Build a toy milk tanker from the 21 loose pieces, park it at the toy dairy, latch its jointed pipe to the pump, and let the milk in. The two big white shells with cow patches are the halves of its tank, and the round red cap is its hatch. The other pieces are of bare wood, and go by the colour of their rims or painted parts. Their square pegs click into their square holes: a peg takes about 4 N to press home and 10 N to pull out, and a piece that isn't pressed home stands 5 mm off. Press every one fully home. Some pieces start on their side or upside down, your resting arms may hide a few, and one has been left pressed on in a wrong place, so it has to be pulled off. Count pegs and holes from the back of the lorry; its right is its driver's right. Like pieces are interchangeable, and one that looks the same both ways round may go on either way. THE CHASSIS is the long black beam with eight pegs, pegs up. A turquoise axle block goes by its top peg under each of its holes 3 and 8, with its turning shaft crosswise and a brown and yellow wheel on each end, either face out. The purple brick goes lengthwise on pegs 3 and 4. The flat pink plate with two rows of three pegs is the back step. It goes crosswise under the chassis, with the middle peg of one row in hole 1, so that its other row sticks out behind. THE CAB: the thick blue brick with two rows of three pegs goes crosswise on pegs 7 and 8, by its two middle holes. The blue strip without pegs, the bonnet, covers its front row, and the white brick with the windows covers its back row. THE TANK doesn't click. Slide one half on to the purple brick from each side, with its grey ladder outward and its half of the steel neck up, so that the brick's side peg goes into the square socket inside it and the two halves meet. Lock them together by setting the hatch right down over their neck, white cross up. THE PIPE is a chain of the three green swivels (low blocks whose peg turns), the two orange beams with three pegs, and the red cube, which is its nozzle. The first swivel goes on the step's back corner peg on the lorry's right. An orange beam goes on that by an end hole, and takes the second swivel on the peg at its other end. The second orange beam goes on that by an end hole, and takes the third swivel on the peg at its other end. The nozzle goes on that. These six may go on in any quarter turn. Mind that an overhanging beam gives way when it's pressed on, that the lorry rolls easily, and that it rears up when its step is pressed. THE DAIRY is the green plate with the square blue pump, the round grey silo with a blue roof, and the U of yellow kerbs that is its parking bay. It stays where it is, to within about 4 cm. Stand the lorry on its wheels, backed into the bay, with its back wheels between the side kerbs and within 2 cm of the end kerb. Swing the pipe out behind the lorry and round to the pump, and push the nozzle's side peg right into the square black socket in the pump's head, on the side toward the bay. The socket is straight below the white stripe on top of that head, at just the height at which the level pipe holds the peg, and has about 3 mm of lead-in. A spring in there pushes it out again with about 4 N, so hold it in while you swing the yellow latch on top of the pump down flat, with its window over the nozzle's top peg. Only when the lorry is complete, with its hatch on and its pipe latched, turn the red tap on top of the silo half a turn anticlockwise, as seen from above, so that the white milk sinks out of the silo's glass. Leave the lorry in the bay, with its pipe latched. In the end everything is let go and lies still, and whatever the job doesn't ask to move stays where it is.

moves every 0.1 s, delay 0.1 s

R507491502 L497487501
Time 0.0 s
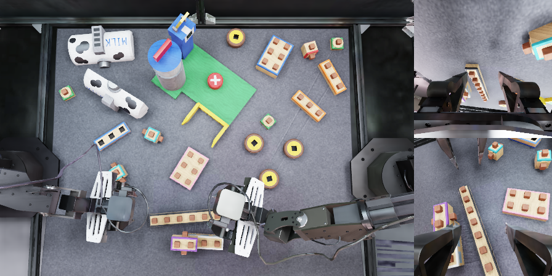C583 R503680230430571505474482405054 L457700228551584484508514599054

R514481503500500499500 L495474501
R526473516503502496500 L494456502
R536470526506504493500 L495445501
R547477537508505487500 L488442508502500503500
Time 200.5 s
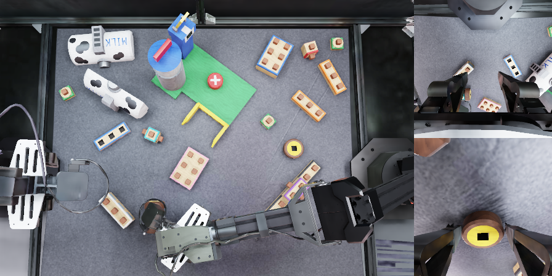C583 R497706211526596491451505413053 L423666246500600500500500600053

R496441525505503514500
R499453546510505522500
R496469566514506530500
R494483580516507532500
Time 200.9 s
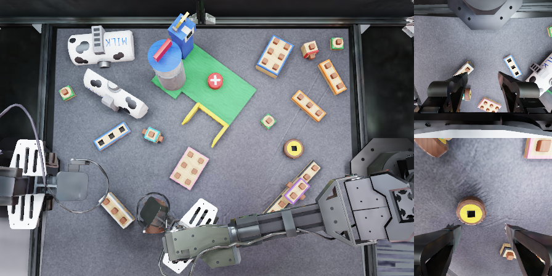C583 R497691222506600500448503415053 L423666246500600500500500600053

R482490582517503533500
R473492579518499532500
R461492572517496530500
R455493567516494528500
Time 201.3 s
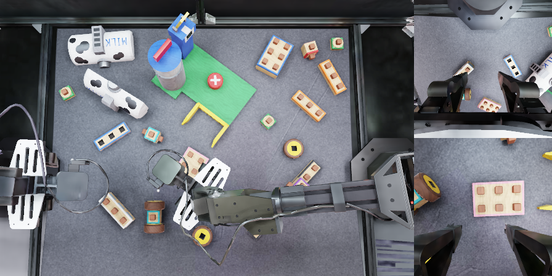C583 R488689249468593519446499416053 L423666246500600500500500600053

R447492563515491525500
R443493559513490522500
R449507550511491516500
R452511542510492515500
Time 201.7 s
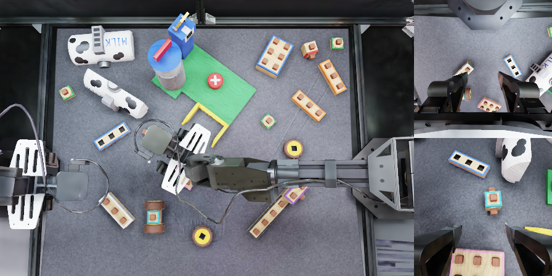C583 R473688266445579527454499411053 L423666246500600500500500600053

R468518526507494510500
R483520513503497505500
R491513507501499502500
R495504504
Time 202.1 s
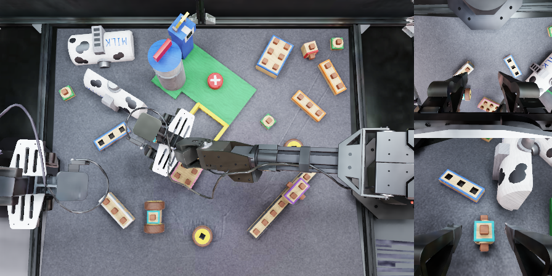C583 R464696274436572529460501408053 L423666246500600500500500600053

R494497502
R495496504
R496497504
R496497504
R496497503
R496497502
R495496503
R496496503
R496498503
R496497503
R497497503
R496496504
R497497503
R496496504
R496502505
R494508505501499502500
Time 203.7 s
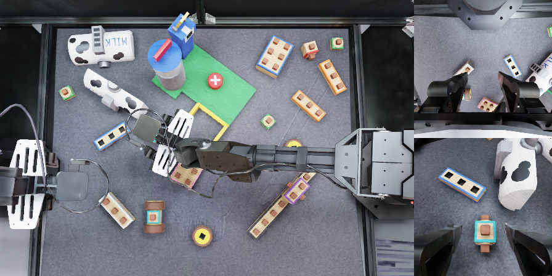C583 R464697274436571529460501408053 L423666246500600500500500600053

R494512506
R495512507
R496509507
R497508506
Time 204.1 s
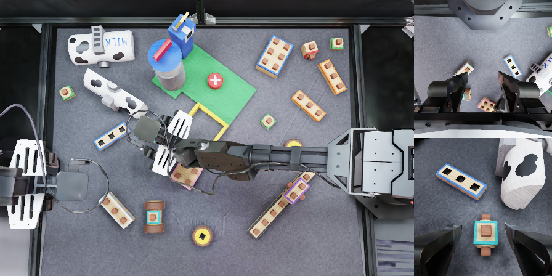C583 R463701275435571528461501408053 L423666246500600500500500600053

R497507505
R497507505
R498506505
R498506504
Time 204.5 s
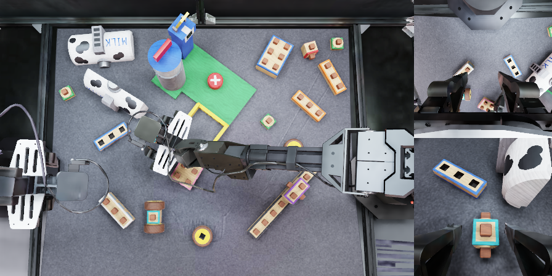C583 R462704275435570528461501408053 L423666246500600500500500600053

R499506504
R500508504
R500507505
R500504504
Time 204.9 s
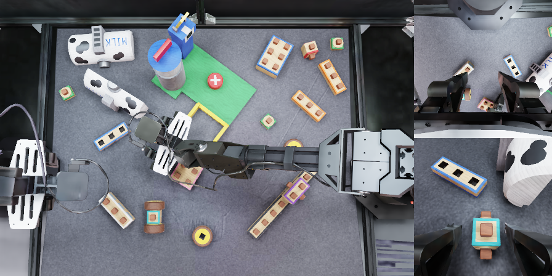C583 R462706275435570529461501408053 L423666246500600500500500600053

R500502504
R501502506
R500501504
R501502505
R500502504
R500502504
R500502504
R500501504
R501502504
R501502504
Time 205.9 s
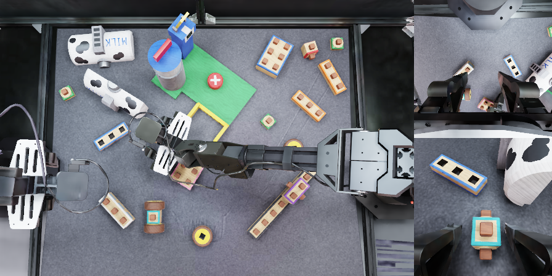C583 R462707275435570529461501408053 L423666246500600500500500600053

R500500504
R500499503
R501500504
R501501504
R500500503
R500500503
R501501504
R501501504
R500501503
R500501503
R501501503
R500500503
R501500505
R500499503
R500500503
R500501503
R500500503
R500500503
R499499502
R500501503
R500500504
R502502504
R503502503
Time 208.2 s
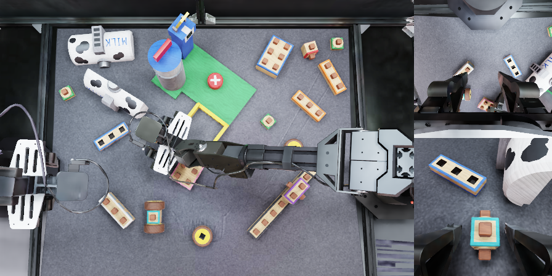C583 R462707275435570529461501408053 L423666246500600500500500600053

R503503504
R502502503
R501501504
R501500502
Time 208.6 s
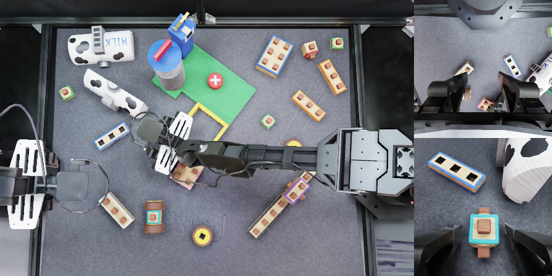C583 R463708275435570529461501408053 L423666246500600500500500600053

R501499503
R501499504
R501500503
R501501503
R500499502
R501499502
R500500503
R501501503
R500499503
R501500504
R501500503
R501500503
R500500503500500500460
R500500502499500500460
R501500503499500500460
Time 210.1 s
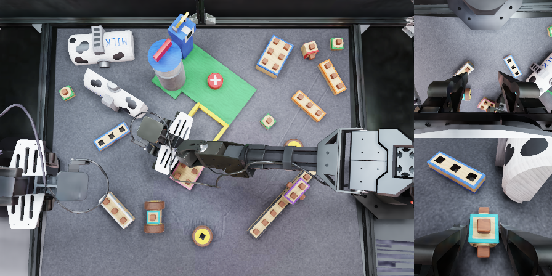C583 R463708275435570528461501408031 L423666246500600500500500600053

R501500504500500500469
R501500503500500500469
R500498503500500500469
R500498505
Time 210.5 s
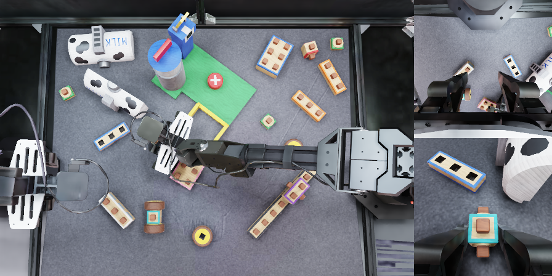C583 R463708275435570528462501408031 L423666246500600500500500600053

R500499504
R500498504
R501500503
R500500503
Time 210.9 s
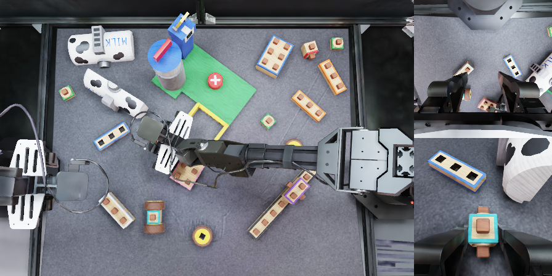C583 R463708275435571528462501408031 L423666246500600500500500600053

R501499504
R500498504
R499499503
R500500504
R501500504
R500499503
R501499504
R500499503
R500499503
R500499504
R500487504
R500476504
R499458503
R497442502499502503490
R501436488488510504490
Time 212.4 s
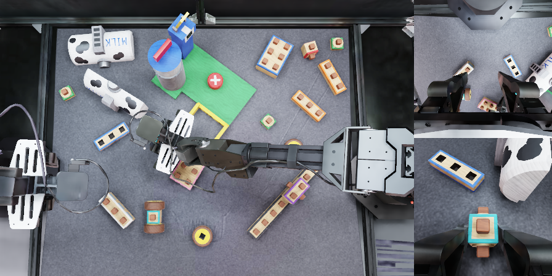C583 R465701276437573528462503407031 L423666246500600500500500600053

R508440475478518503490
R517457458466525500490
R521470445459529499490
R525481438456531497490
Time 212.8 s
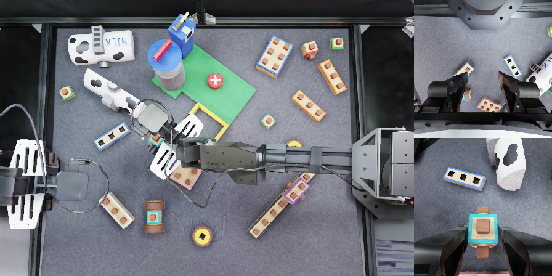C583 R471689265446582517437473428031 L423666246500600500500500600053

R526484436456531495490
R529489437456531492490
R529490438456531491490
R529490436456530489490
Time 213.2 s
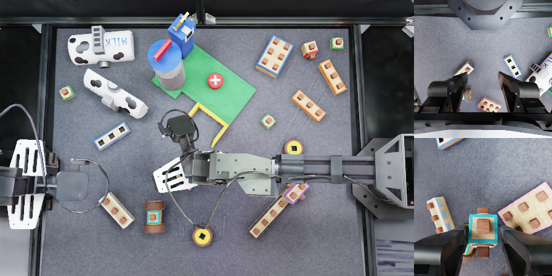C583 R481686244455589489413454482031 L423666246500600500500500600053

R529491437456530487490
R528492437456529486490
R528491437456529485490
R525496443461525485490
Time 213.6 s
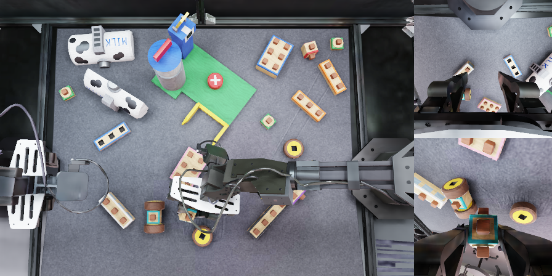C583 R491685223461582457410476537031 L423666246500600500500500600053

R521498450466522487490
R512510470480513492490
R504520487491506497490
R502527495497501499490
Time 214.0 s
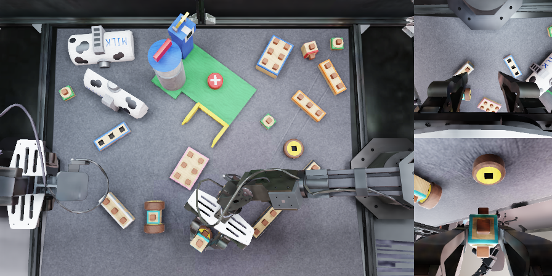C583 R496688212460571442418499557031 L423666246500600500500500600053

R501528499
R502520500
R502511500
R502506499
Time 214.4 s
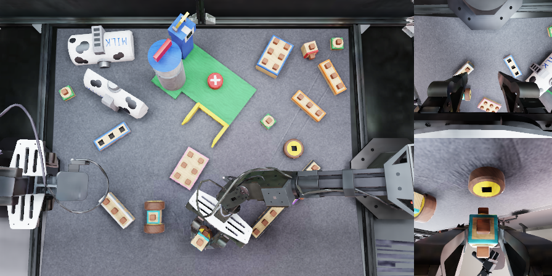C583 R496694211460571442418500557031 L423666246500600500500500600053

R502505500
R502506500
R502504500
R502505500
R502505501
R502505500
R501504501
R502505500
R502505500
R501504500
R501504500
R503505500
R501504500
R502504500
R502504500
R502504500
R502505500
R501503500
R501504500
R503508500
R505511499501500499490
R504511499
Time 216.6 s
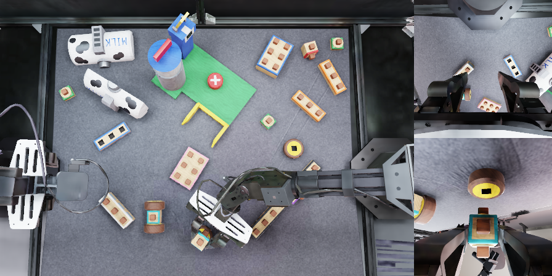C583 R496695211459571442418500557031 L423666246500600500500500600053

R503512500
R504513498501499498490
R504509498
R502509499
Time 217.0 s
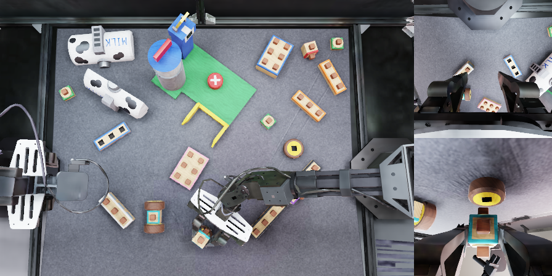C583 R497697212460572443418499557031 L423666246500600500500500600053

R504510497
R503509498
R502506498
R503505497
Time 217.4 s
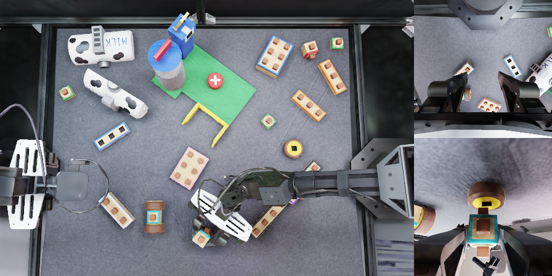C583 R497699212460572443418499557031 L423666246500600500500500600053

R503504497
R502504498
R503505497
R504505497
R503505496
R503505497
R502504498
R503504498
R503505497
R503504497
R504506495
R505508495
R504507495
R503506496
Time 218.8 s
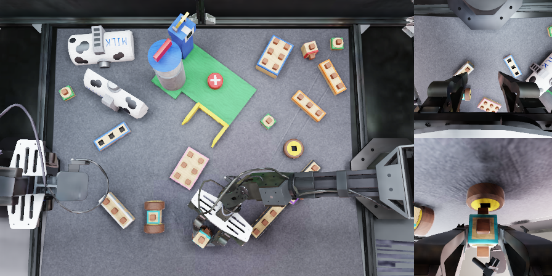C583 R497699211460572443418499557031 L423666246500600500500500600053

R503505497
R503505497
R503504497
R503504497
R503503497
R502504497
R503504498
R503505497
R503505498
R504505497
R502504497
R503503497
R503503496
R503504497
R503504497
R503503497
R502504498
R503506498
R503503497
R503503497
R503504497
R503504497
R502503498
R503504497
R503504498
R503504497
R503504498
R503504497
R503506497
R503507497
R503508497
R504508496
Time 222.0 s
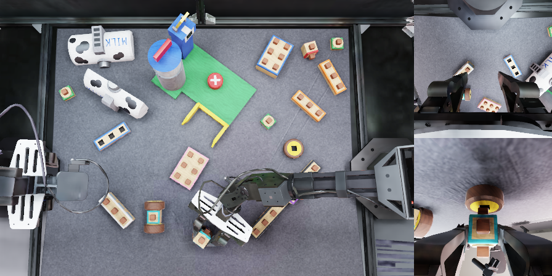C583 R497700211460572443418499557031 L423666246500600500500500600053

R505508497
R505508497
R506508498
R505506498
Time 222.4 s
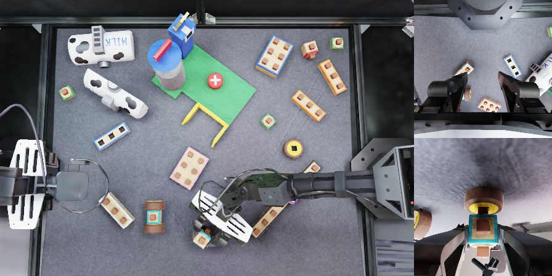C583 R497701211459571443418499557031 L423666246500600500500500600053

R505507499
R503505498
R503505498
R504505498
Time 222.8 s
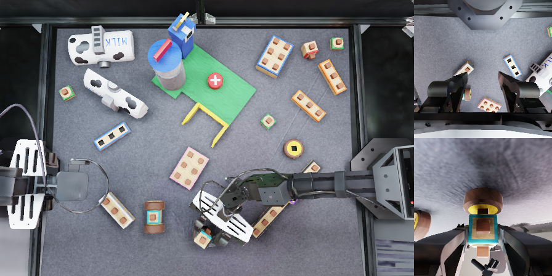C583 R498701211460572443418499557031 L423666246500600500500500600053

R503505499
R503504498
R503504497
R503505498
R503504497
R503505497
R503505498
R504509498
R504512498
R505514498
R506517497
R505516498
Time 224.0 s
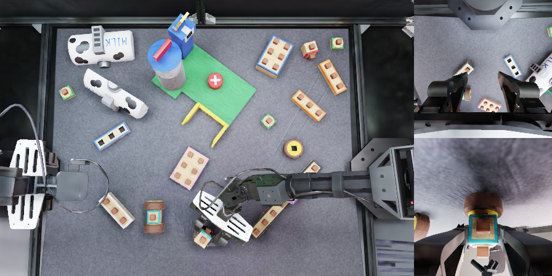C583 R497703211459571443418499557031 L423666246500600500500500600053

R507517498
R508516498
R508516499
R508516501502499497490
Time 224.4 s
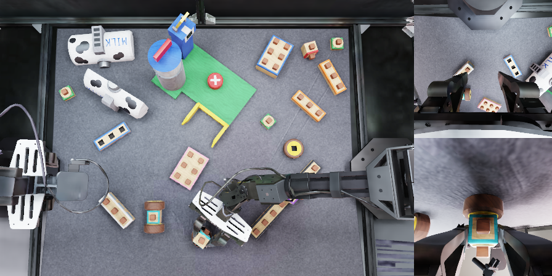C583 R497703210458570442418498558031 L423666246500600500500500600053

R508516500501499497490
R508515500502499497490
R510516500502498497490
R509515500502498497490
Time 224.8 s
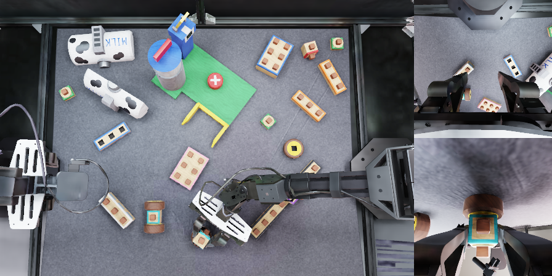C583 R497703210457570442418498558031 L423666246500600500500500600053

R508510500502498497490
R505503499502499497490
R505503499502498497490
R505505500502498498490
R504504500
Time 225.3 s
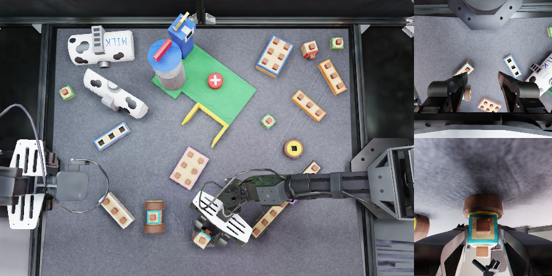C583 R497703210459571443418499558031 L423666246500600500500500600053

R504504499
R504504499
R505505498
R505505499
R505505498
R505505498
R504506498
R505505498
R505505498
R504505499
R504504499
R504505499
R504504499
R505505498
R504505498
R505506500
R505505498
R504505499
R505506498
R504504498
R504505499
R505505498
R504505499
R504505498
R504505498501498499523
R504505498501498499523
R504504499500499499520
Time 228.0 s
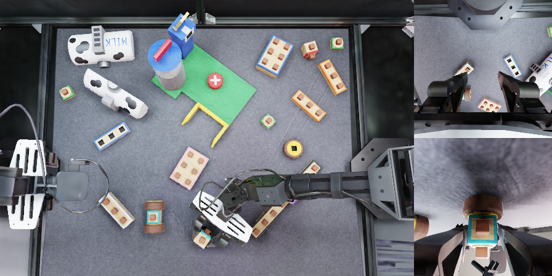C583 R498704210460572443418499557049 L423666246500600500500500600053

R503503498
R502503499
R503503499
R501501499
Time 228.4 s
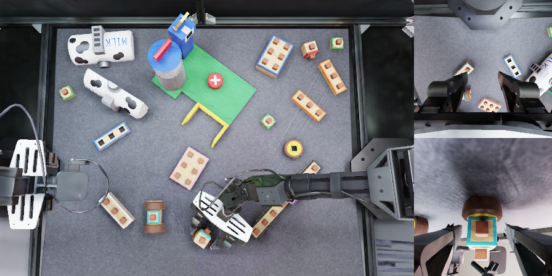C583 R498704210460572443418499557053 L423666246500600500500500600053

R507495505
R512488511
R510472513
R506458513
R505449510502498502500
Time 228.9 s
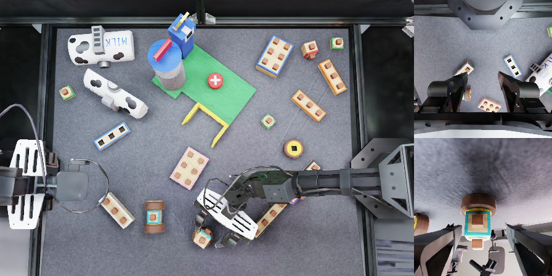C583 R501697213461572443418501557053 L423666246500600500500500600053

R505444508504495504500
R514457519514480512500
R525472529523466519500
R532487539528458521500
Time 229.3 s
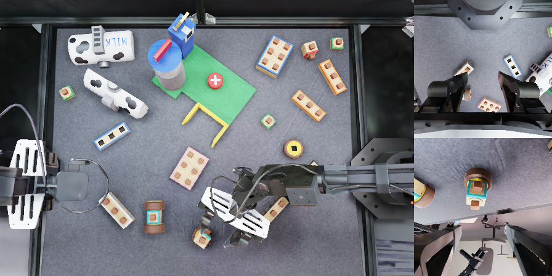C583 R506683217465576446408483536053 L423666246500600500500500600053

R537495541529456521500
R541499540528454518500
R541498541528454516500
R542500541527452514500
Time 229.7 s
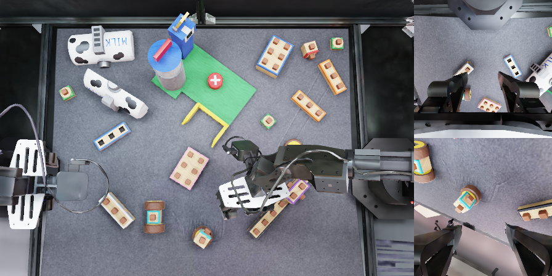C583 R520681231473586457415458470053 L423666246500600500500500600053

R542500542527450512500
R543503543526450510500
R544505544525449507500
R545505544523448504500
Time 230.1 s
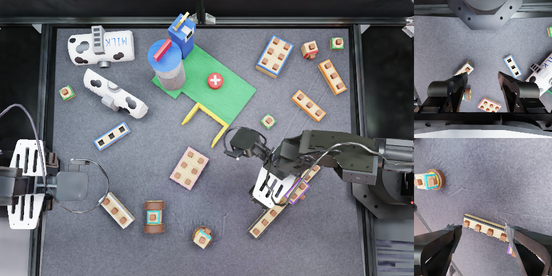C583 R534681245482594473462468414053 L423666246500600500500500600053

R546506545522448501500
R547506545521448498500
R548506545520448495500
R539520536516459494500
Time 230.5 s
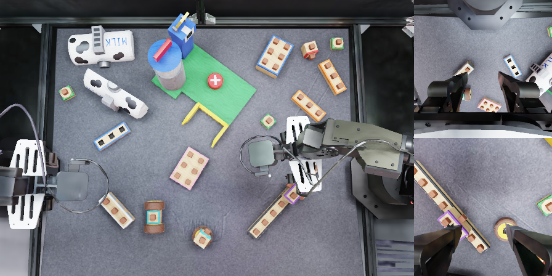C583 R551683259493599492529494404053 L423666246500600500500500600053

R530533528512470495500
R517541516506484497500
R509545507502494497500
R505540503
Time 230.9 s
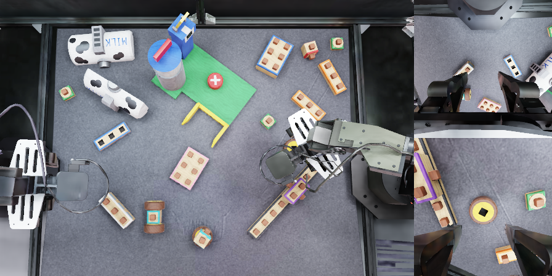C583 R557694266497600501553502415053 L423666246500600500500500600053

R504534501
R503521500
R503512500
R503506500
